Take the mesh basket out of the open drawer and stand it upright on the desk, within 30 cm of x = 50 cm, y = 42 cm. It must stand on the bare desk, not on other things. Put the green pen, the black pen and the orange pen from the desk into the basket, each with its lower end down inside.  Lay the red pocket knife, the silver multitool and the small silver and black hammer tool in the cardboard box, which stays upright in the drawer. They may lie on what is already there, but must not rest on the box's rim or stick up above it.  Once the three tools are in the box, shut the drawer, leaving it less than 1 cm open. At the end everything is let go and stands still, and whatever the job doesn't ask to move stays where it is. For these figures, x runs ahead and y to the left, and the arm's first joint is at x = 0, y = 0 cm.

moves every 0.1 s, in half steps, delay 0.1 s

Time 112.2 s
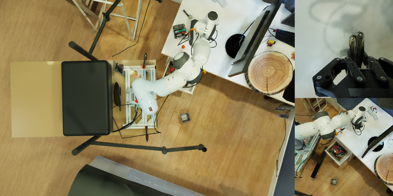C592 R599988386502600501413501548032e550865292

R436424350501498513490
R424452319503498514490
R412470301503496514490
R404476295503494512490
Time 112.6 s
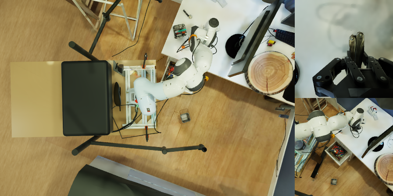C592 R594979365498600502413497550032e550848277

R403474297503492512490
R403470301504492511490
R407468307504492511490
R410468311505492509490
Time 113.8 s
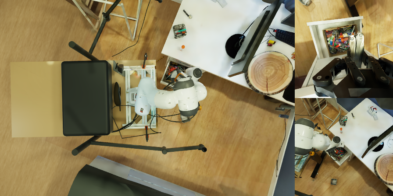C592 R556999296484598509413482546032e546837253

R439690530500494504490
R450700531501494503490
R468696523502494501490
R479688517
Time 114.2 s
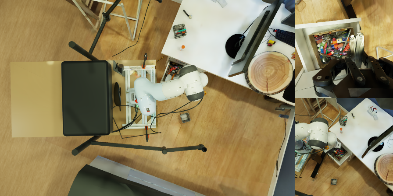C592 R545999299481598509413479544032e555857272

R496664514
R507640514
R513604514
R515578515
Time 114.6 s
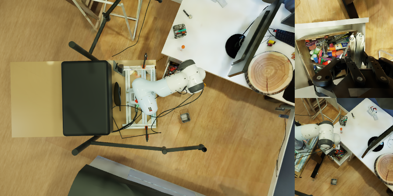C592 R543999299480598509413479544032e558876281

R513550516
R511530516
R509518515
R505512513
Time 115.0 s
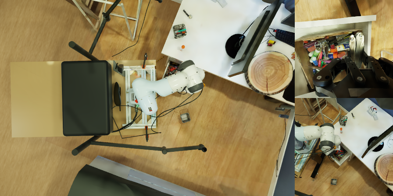C592 R544999299481598509412479544032e559884282

R503510512
R503510512
R502510512
R502510512
R502510512
R502510512
R502510512
R502510512
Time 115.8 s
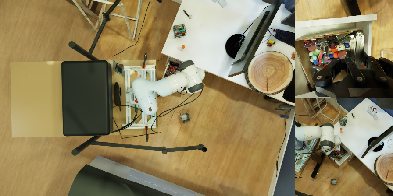C592 R545999299482598509413479544032e559884282

R500510511
R499506508
R498504506
R498502504
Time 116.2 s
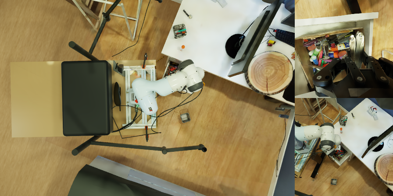C592 R545999300482598509412480544032e558885283

R498502504
R498502504
R498502504
R498502504
R498502504
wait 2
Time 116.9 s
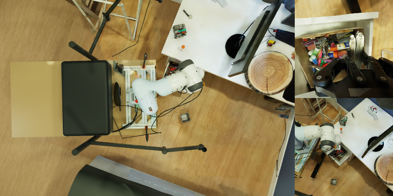C592 R545999301482598509412480543032e558885283

hold
hold
hold
hold
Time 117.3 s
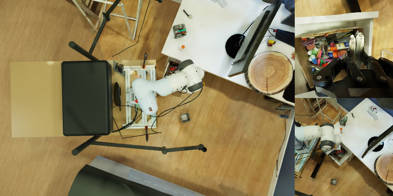C592 R545999301482598509412480543032e558885283

hold
hold
hold
hold
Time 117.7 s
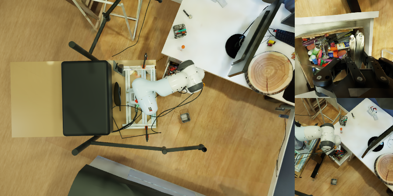C592 R545999301482598510412479543032e559887282

hold
R499520497
R499538497
R501568498
R500590500
R501590503
R501584503
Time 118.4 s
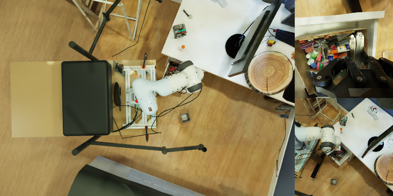C592 R544999300481598509412479543032e558892282

R503568503
R506556502
R507542503
R508530501
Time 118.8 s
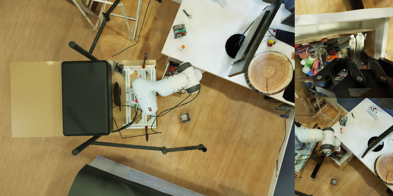C592 R544999300481598509412479543032e558902281

R506520501500500500514
R506512501500500500513
R504506500500500500513
R503504499498500499507
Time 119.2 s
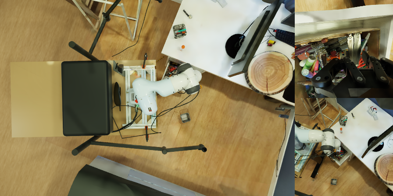C592 R544999301481598510412479543042e558904280

R501504498
R501504498
R501504498
R499504497
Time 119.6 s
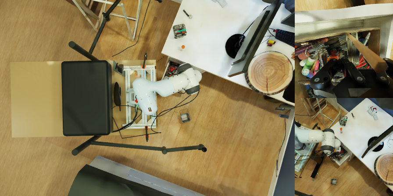C592 R545999301481598510412479543045e558904279

R499504497
R499504497
R499504497
R499504497
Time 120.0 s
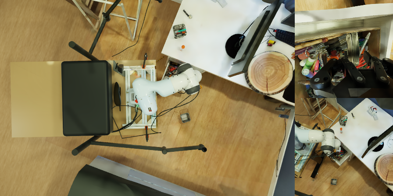C592 R545999301481598510412479543045e558904280

R499504497
R499504497
hold
hold
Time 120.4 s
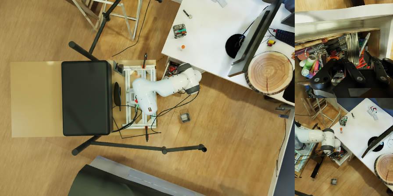C592 R544999301481598509412479543045e558904280

R503502497
R503502497
R503500497
R503500497
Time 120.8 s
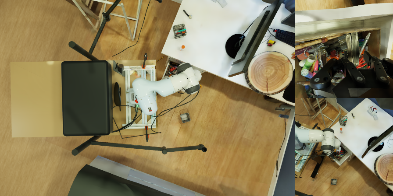C592 R544999301481598509412479543045e557904280

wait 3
R499482497
R499464497
R498428499
R498394499
R498376499
R498372499
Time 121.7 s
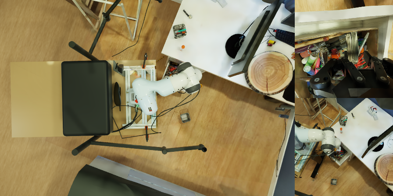C592 R545999301482598508412480542045e558898281

R494388498
R488408497
R486434496
R486454496
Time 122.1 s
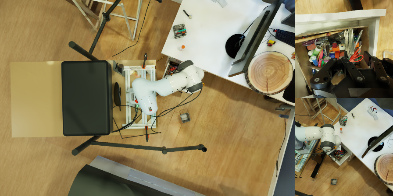C592 R546999301482598508411480542045e558888282

R487466499
R489474500
R491474500
R493474501
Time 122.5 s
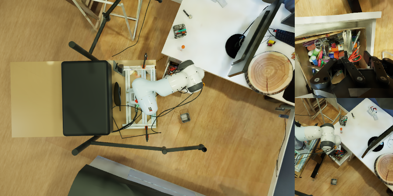C592 R545999300481598508412480542045e558886282

R495474502
R495474502
R495474502
R495474502
R495474502
R497474503
R497476503
R497482501
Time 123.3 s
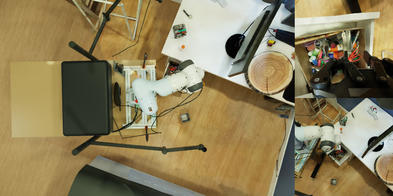C592 R545999300482598508412480543045e558885283

R497488501
R497490501
R497492501
R499492502
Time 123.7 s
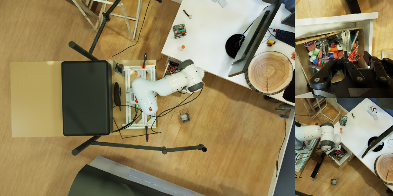C592 R545999300482598508412480543045e558884283

R499492502
R498492504
R498492504
R498492504
R499492502
R499492502
R499494502
R499494502
R499494502
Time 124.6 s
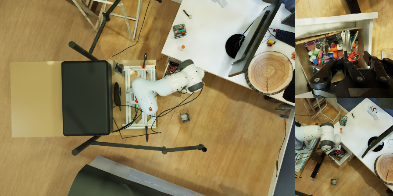C592 R545999301482598508412480543045e558884283

R499494502
R499494502
R499494502
R500496500
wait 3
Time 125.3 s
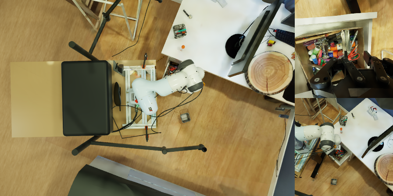C592 R545999301482598509412480543045e558884283

hold
R510500482
R520500465501500498500
R541500426500500496487
R559500395501500492487
R574500364502498490478
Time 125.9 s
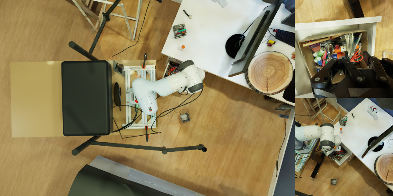C592 R549999293484598507412482544033e560883279

R581502348503496488488
R584504342503496488478
R585506345503496488486
R580516367503494488482
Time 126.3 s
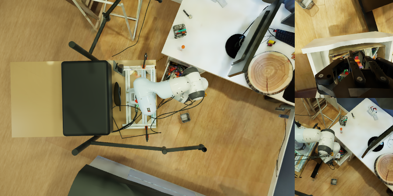C592 R560999271489599507411487545017e563883268

R576524385503494488489
R560554421502494490491
R545584452503494493500
R529610489502492496500e498602454
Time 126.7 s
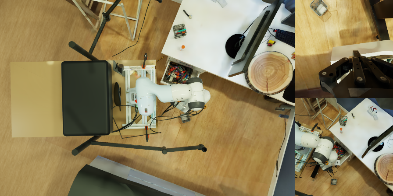C592 R571999251495600507411493545000e565886253

R517626516503492499500
R516610538
R521586548
R525558548
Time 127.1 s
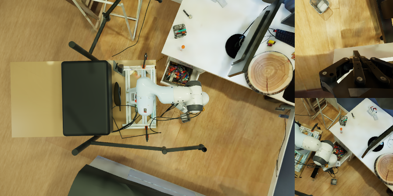C592 R572999255495600508410492543000e565894250

R528540545
R534530558506498496500
R536528572512500492500
R543526597520500489500
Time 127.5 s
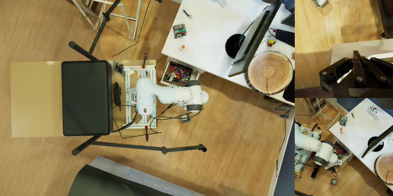C592 R575999260496600509410493542000e565897251

R552526621525500487500
R559526637531500483500
R562524644536502483500
R562524644536502483500e486570468
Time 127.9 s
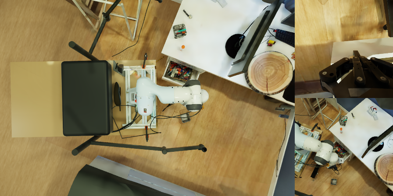C592 R581999274500598518409493541000e564899251

R560524639536502483500
R558522634536502483500
R555522629536502483500
R555522620531502483500
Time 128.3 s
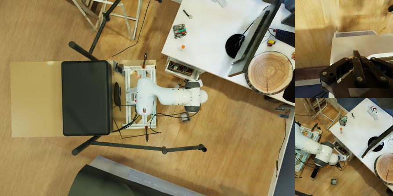C592 R587999292505595532408492539000e563905249

R554520613526502485500
R546520594521502487500
R541518577515502491500
R535518561509502493500
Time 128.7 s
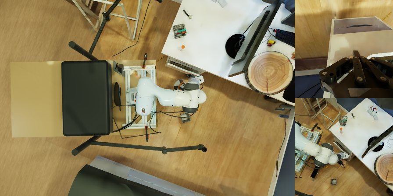C592 R591999304509591539408492539000e562910248

R529518548507500494500
R526518540
R526518535
R522518529
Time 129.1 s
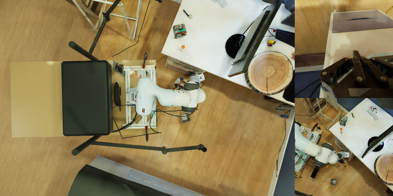C592 R594999310511590543409492540000e561913249

R521518522
R519518517
R516518513
R517518512
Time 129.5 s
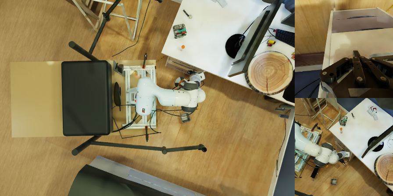C592 R594999311511590543409492540000e561914249

R517518512
R517518512
R517518512
R517518512
R514516513
R511510509
R508506506
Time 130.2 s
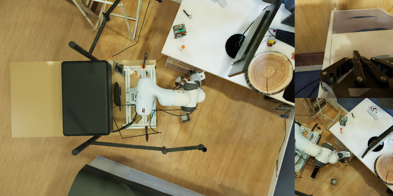C592 R595999312511590542408493539000e560915249

R508502506
R507498505
R506498507
R506496507
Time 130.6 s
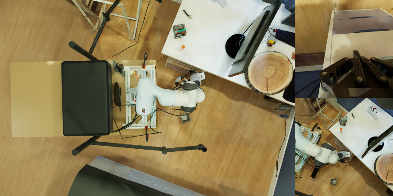C592 R595999312511590542408493539000e560916249

R506496507
R506496507
R506496507
R506496507
R506496507
R506496507
R506496507
R506496507
R506496507
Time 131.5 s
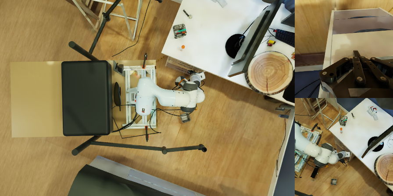C592 R595999312511590542408493539000e560916248

R506496507
R501492492
R494488478
R484470447498502499515
R470454417498502499515
R457416392489502500540
R448386373481502503532
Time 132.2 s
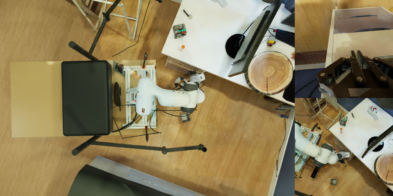C592 R595999308514589544408495540016e561912249

R450364378474502504540e534308552
R454350389472502505540
R456358405473504506540
R455372413475504507540
